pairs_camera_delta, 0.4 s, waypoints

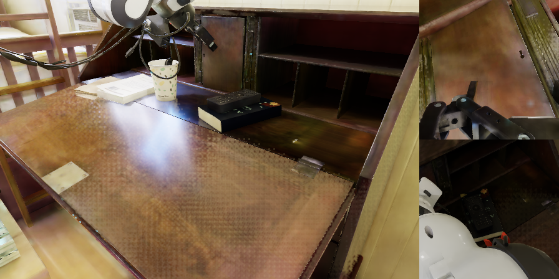R -6 -298 854, 55 35 76, -50 -59 63, 84. Camera 281, -1 -88 -47

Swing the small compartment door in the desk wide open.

position x=+8 y=+3 z=-8 rotation rx=+0.0 ry=+0.7 rz=+0.4 grip=-1
